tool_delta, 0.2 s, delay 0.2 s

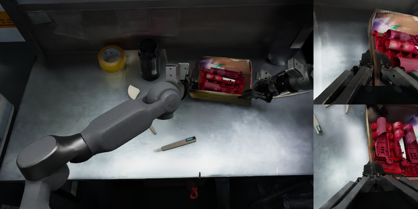R 284 780 471, -62 76 18, 17 -10 98, 3. L 126 797 566, 41 61 68, 91 -29 -29, 12. Camera 851, -2 87 49, 100 3 0

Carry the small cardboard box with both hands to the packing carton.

R512503486499500500497 L515504488500500500488
